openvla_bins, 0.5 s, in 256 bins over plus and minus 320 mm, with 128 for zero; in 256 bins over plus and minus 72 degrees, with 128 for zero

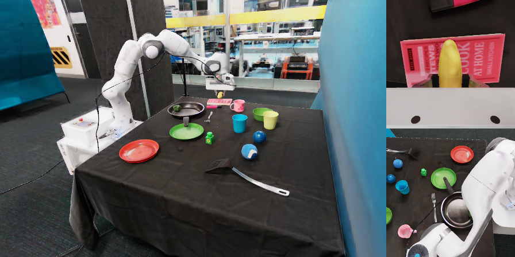R 193 -246 1489, 7 88 47, -95 -9 31, 29. Camera 548, -7 -88 -46

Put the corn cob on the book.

129 135 132 128 128 128 146
